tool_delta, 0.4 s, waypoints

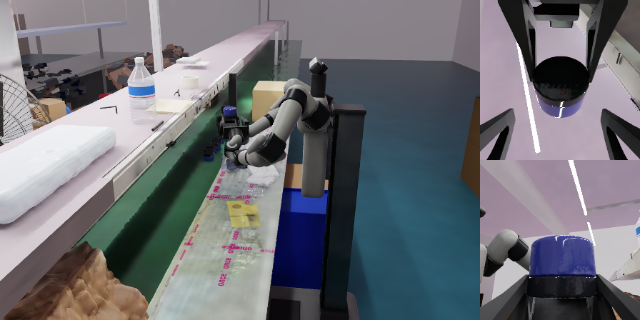R -45 474 1862, 12 -71 -70, -98 0 -17, 57. L -33 473 1806, -15 -42 89, -99 1 -16, 77. Camera 834, 0 34 94, 100 0 0

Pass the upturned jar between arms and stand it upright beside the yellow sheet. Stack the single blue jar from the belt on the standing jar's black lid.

R500500500500499499488 L495501542499501500499
